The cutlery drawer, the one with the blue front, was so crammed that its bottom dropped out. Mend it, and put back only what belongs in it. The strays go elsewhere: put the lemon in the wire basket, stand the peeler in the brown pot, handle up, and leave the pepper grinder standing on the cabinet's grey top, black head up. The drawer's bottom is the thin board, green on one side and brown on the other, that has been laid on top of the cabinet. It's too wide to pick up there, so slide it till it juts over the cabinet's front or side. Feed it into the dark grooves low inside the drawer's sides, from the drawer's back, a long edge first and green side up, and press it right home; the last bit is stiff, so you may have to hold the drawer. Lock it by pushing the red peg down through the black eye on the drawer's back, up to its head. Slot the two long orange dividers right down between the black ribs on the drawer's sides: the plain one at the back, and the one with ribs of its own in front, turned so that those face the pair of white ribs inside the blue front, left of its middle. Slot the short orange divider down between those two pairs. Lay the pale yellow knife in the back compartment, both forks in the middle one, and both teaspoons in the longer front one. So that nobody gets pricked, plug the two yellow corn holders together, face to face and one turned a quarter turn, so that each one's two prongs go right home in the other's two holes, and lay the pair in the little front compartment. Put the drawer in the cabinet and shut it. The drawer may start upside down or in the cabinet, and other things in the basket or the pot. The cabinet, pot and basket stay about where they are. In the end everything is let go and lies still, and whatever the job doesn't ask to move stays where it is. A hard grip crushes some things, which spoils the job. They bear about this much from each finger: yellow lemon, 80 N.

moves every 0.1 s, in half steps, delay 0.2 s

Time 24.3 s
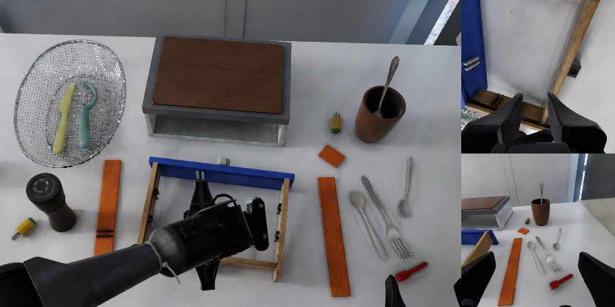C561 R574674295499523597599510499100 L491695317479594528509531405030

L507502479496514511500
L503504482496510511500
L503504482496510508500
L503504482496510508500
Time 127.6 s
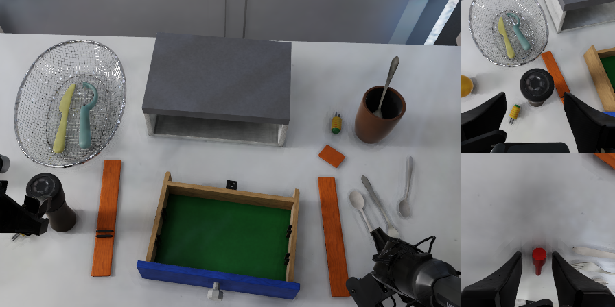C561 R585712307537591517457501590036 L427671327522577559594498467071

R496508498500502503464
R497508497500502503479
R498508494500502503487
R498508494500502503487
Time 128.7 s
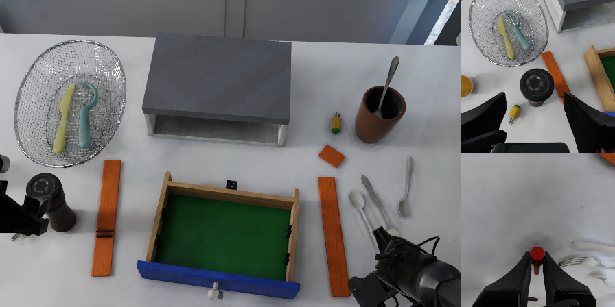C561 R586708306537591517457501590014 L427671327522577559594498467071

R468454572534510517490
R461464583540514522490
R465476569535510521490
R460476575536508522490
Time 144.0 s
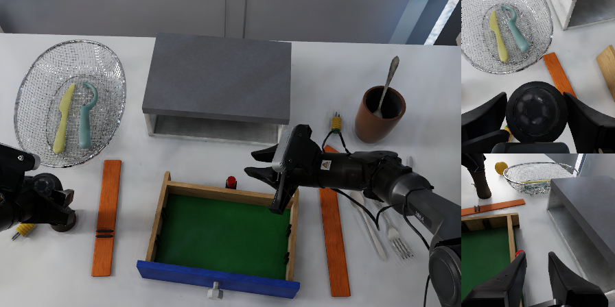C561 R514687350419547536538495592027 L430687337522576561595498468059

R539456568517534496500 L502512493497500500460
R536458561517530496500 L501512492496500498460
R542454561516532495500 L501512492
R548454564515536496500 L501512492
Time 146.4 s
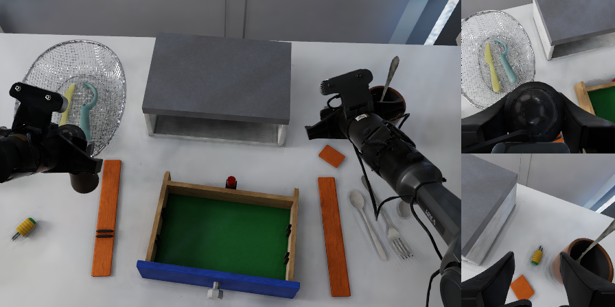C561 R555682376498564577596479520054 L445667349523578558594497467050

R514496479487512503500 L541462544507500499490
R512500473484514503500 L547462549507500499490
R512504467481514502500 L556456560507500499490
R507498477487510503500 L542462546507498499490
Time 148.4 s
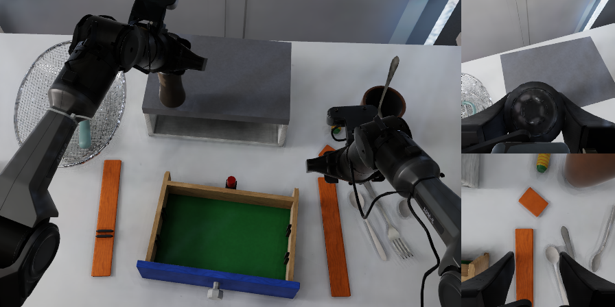C561 R556694348506596527600494500054 L481655387524576560594496467050

R487490480492498506500 L518470516509500498490
R490490485494498505500 L516470513509500498490
R492490486494498505500 L513470513509500498490
R490490485494500505500 L514470512509500498490
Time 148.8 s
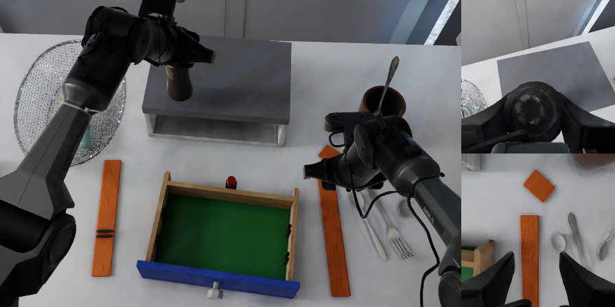C561 R555695344503598519600497500054 L484655390524576560595496468050

R490490485495500504500 L513472510509500498490
R491490489 L512472508509500498490
R493490495 L508472507509498498490
R496488498 L505470503509498498490
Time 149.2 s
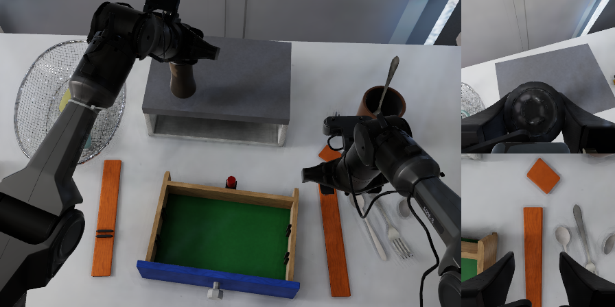C561 R553695341501599515600499500054 L485655391524576560594496467050

R499488498 L504470502510498500490
R499488498 L504468502510500500490
R499488498 L504468502509500498490
R499488498 L504468502509500498490
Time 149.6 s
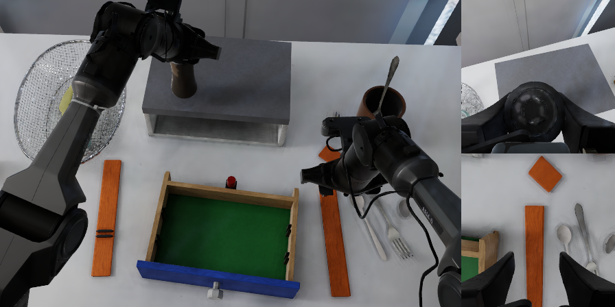C561 R553695341501599514600499500054 L486655391523577560595497468050

R499488498 L505468503509500498490
R499490498 L505470503509500498490
R499490498 L504472505509500498490
R499492498 L504472502509500498490
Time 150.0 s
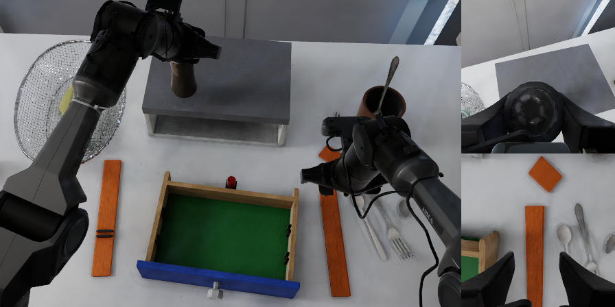C561 R553695341501599515600499500054 L486654391523577560595497468050

R499494498 L504470502510500497490
R499494498 L504470502510500497490
R499494498 L504470502510500497490
R499494498 L504464505512500498490
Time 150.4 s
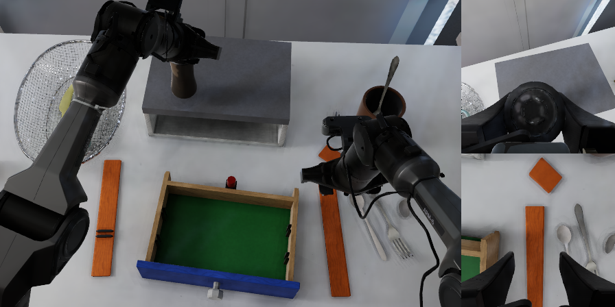C561 R553694341500599515600499500054 L486655391523577559595497468050

R499496498 L505460506513500497490
R500498500 L507460505513500497490
L505462503512500496490
L505462503512500496490
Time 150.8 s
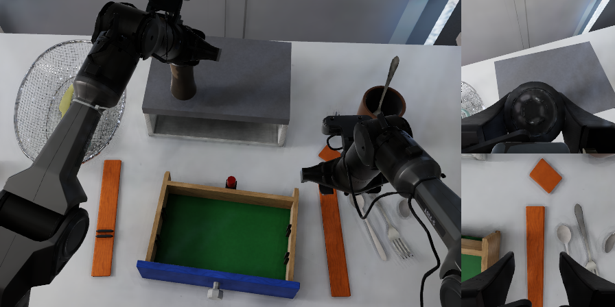C561 R553694341500599515600500500054 L486656391523577559595497468050

L504462505512500496490
L504462505512500498490
L504462505512500498490
L504462505513500497490
L505466503510500497490
L505468503510500497490
L504466505510500497490
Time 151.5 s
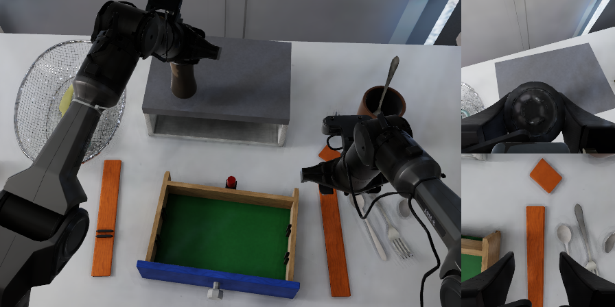C561 R553694341500599515600500500054 L486655391523577560595497468050

L504466505510500497490
R500510500498500501500 L511466504513504497490
R500522503 L519470505514510499490
R499550506 L526476507513514500490
R500578510 L533480507513518500490
R500594510 L531498506510514500490
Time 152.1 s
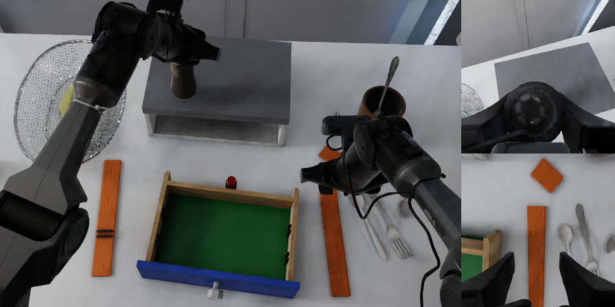C561 R552694341499599515600500501054 L486655392523577560594498466050

R499594511 L522512505504508499490
R498578510 L515514506504504499490
R499564508 L512512506506502498490
R498546504 L511500507507502497490
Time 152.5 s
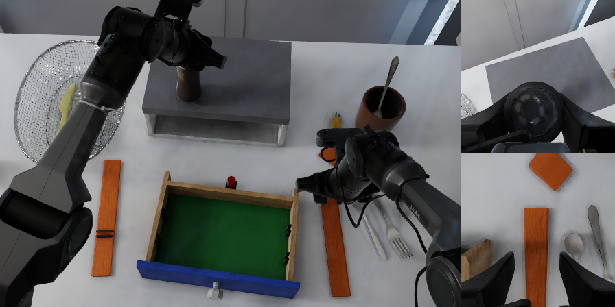C561 R552707342500599515600500501054 L489659392526578558592499460050

R498534504 L511502504506502498490
R498524501 L508502501
R498518501 L508502501
R499516498 L508502501
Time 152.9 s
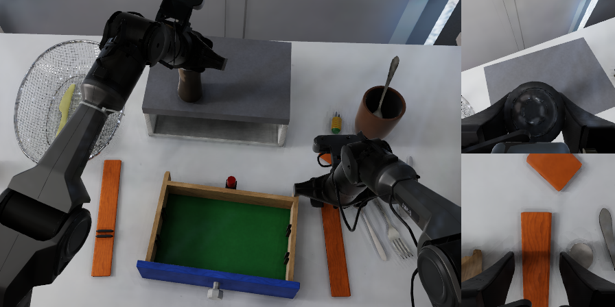C561 R552712342499599515600500501054 L489660392527576559592499460050

R499514498 L508502501
R499514498498500501460 L508502501502500499536
R499514498497500500460 L508502501502500499536
R499514498497500500460 L507502499502500499529
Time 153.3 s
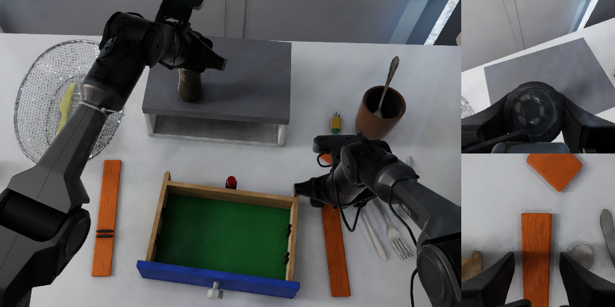C561 R552713343499599515600501501047 L489660392527576559592499460053

R500514500497500500468 L506502501503502500509
R502514499497500500468 L506502501
R500514500497500500468 L506496501
R502514499 L504492499
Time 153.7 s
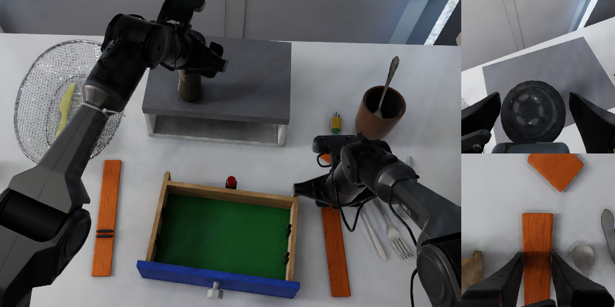C561 R552713343499599515600501501033 L490661392527576559592499460085

R502500499 L502480493
R502486499 L500468487
R500454500500502500490 L492436471506500498500
R499424506503502503490 L486412457507500497500
R494402518510508510490 L486402447506502495500
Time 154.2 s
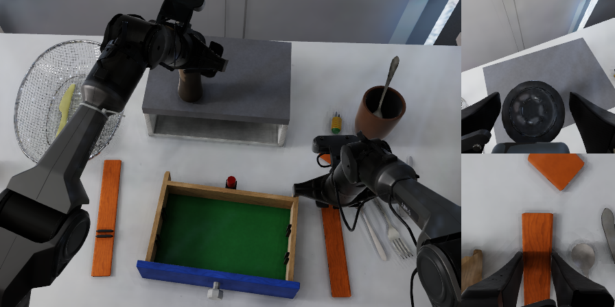C561 R552712342499599514600501501033 L489660392527576560592499460085

R492396525517512515490 L487402446506502495500
R489402532522516521490 L505438445498508488500
R486408537526520526490 L521472447491512482500
R489432532520518522490 L526496459489512483500
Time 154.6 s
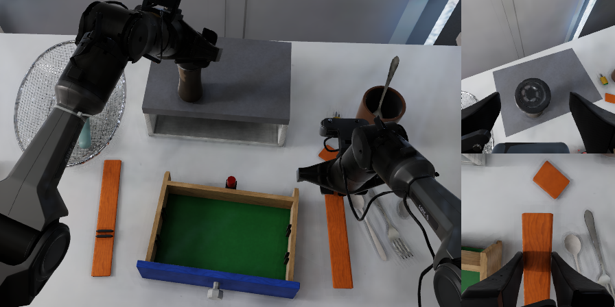C561 R551697344495598519600506497033 L488644385530572563591498459085

R488432536523518522490 L536510461488514479500
R485424542526520526490 L543514461487516474500
R488432540525518521490 L537506470491514476500
R487424541526520523490 L541504467490514475500
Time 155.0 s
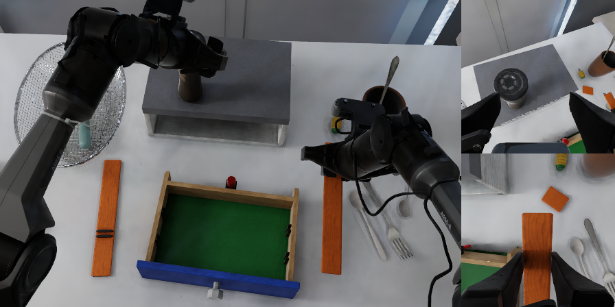C561 R549686348485594529598518490033 L493644377542572555587485453085

R487420544527522524490 L544504465490514472500
R488430540523520522490 L536502471491512476500
R490422542527520524490 L539504469492514473500
R488416543528522526490 L544506465490516472500
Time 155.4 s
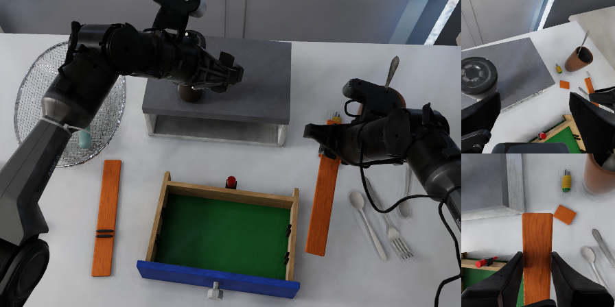C561 R546676352478588542594531484033 L500646371557569545579469448085

R491426540525520521490 L537504470493512475500
R490420542526522523490 L541504467492514473460
R491416543528522526490 L548506461489516470460
R493430536523518522490 L539502469491514476460
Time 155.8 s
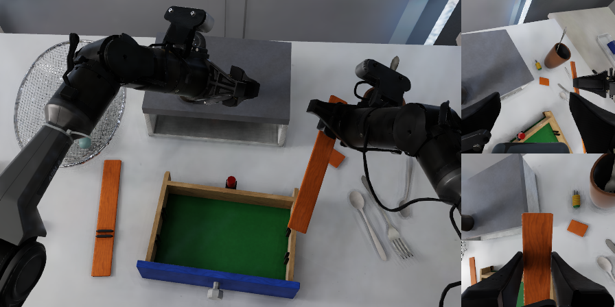C561 R544666357472580554588544480033 L507649365569563535570454445077

R494442531519514518490 L541504467490514475475
R496454524516512513490 L541506465490514475488
R499462521513510510490 L541512465488514476500
R501468517511508507490 L539514466489514480500
